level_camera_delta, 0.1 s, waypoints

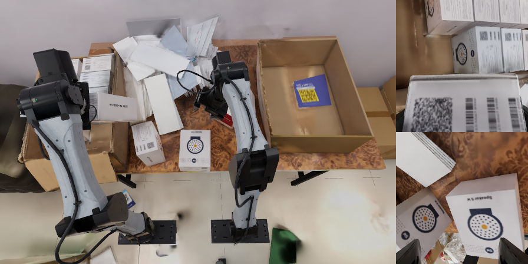R 11 669 376, -40 92 5, 87 39 -29, 62. L -350 521 308, -43 82 38, -3 -44 90, 77. Camera 881, -1 91 41, 100 1 0

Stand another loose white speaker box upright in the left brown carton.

R504504492504493484501 L450485490491482525459
